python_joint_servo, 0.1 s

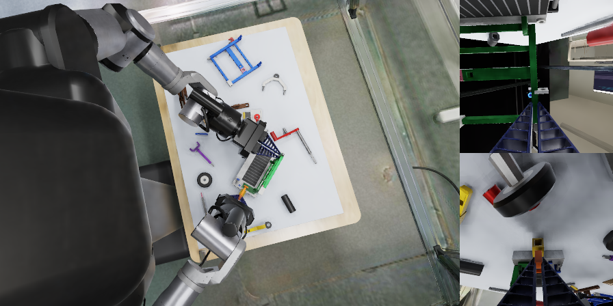R joints 0 -18 38 -104 -10 62 84, 245 -46 40, 24 24 -94, -71 70 0, 10. L joints -19 37 -61 -72 39 -28 -86, 385 53 130, 68 -67 -28, 70 71 1, 9. Camera 211 -50 995, 4 16 -99, 97 -24 0
right.servo_j([0.002, -0.312, 0.668, -1.820, -0.167, 1.075, 1.458])
right.gripper.move(0.010)
left.servo_j([-0.323, 0.645, -1.060, -1.264, 0.674, -0.496, -1.497])
left.gripper.move(0.009)

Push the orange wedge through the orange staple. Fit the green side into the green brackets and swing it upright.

right.servo_j([-0.009, -0.301, 0.669, -1.806, -0.165, 1.076, 1.459])
right.gripper.move(0.000)
left.gripper.move(0.000)
